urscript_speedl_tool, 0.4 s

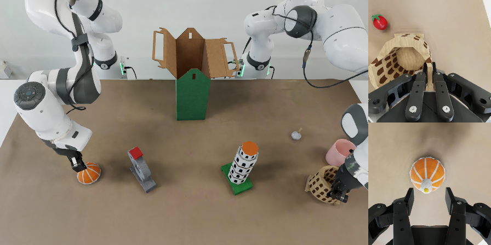R -334 762 376, 1 100 1, 48 1 -88, 51. L 504 789 284, 0 100 -6, -48 -5 -88, 11. Camera 878, 2 81 58, 100 -2 0

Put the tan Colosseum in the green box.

speedl(in_tool([0.000, 0.000, 0.000, 0.00, 0.00, 0.00]), a=5) # right
rq_move(110) # right
speedl(in_tool([-0.050, -0.034, -0.121, 0.01, 0.00, -0.03]), a=5) # left
rq_move(254) # left
